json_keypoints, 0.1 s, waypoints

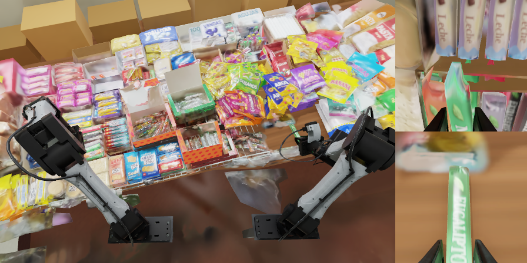R 361 -408 14, 71 20 -68, 25 -97 -2, 25. L 299 510 99, -20 -9 -98, 93 29 -22, 22. Camera -44 38 922, 45 1 -89, -2 -100 -2
{"right": {"points": [275.4, -431.2, 94.7, 354.9, -385.6, 13.9, 366.3, -429.6, 13.1]}, "left": {"points": [322.5, 521.0, 216.3, 318.0, 516.4, 94.7, 279.1, 504.4, 103.7]}}

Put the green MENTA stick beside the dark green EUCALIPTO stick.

{"right": {"points": [287.1, -434.3, 126.0, 371.8, -393.7, 48.0, 383.3, -436.8, 50.9]}, "left": {"points": [320.3, 521.4, 212.1, 315.9, 518.8, 90.5, 277.5, 506.7, 99.1]}}
